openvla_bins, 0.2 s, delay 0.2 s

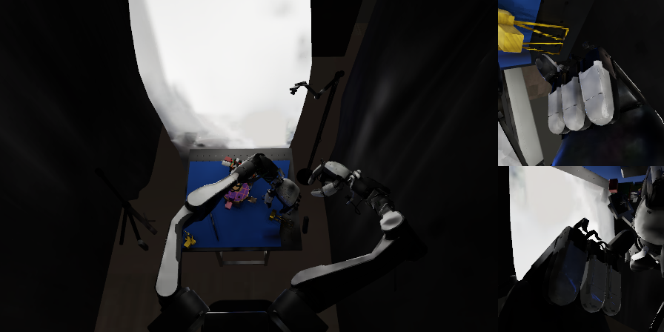R 241 79 1140, -97 24 7, 16 80 -57, 27, tips 47 100 66, 49 47 72, 27 75 4, 40 74 -11, 54 71 -26. L 110 174 1234, -36 88 30, 90 42 -13, 38, tips 29 -108 73, 29 -46 75, 13 -73 13, 26 -76 -3, 41 -77 -14. Camera 1206, 0 -53 -85

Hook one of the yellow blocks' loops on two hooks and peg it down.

128 128 128 128 128 128 82 128 128 128 128 128 128 128 128 128 128 128 128 128 128 128 126 134 136 125 128 128 90 128 128 128 128 128 128 128 128 128 128 128 128 128 128 128
